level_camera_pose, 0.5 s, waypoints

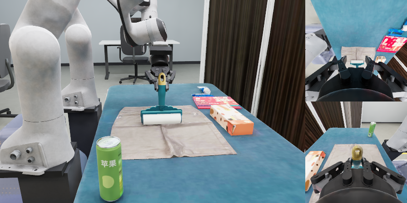R 37 251 946, 5 58 -81, -100 -2 -8, 29. L -10 147 1282, 4 90 -44, 100 1 9, 63. Camera 408, 0 31 95, 100 0 0
R509563486505558419400498492029 L498537571504590456600501509063

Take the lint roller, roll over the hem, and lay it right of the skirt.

R513565435506559419400500493000 L497537571504590456600500509064
